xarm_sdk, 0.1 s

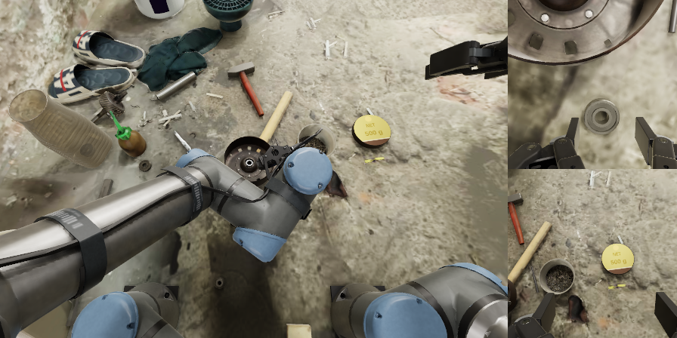R 375 -309 417, 49 3 -87, 3 -100 -2, 87. L 280 -68 46, 13 6 -99, 42 -91 0, 52. Camera 77 2 745, 39 0 -92, 0 -100 0
right.set_servo_cartesian([375.3, -308.8, 416.8, -178.9, -29.5, 1.2])
right.set_gripper_position(848)
left.set_servo_cartesian([279.7, -68.1, 45.5, 179.7, -8.1, 25.1])
left.set_gripper_position(509)

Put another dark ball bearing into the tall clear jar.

left.set_servo_cartesian([278.0, -67.8, 37.5, 179.8, -8.1, 25.0])
left.set_gripper_position(504)
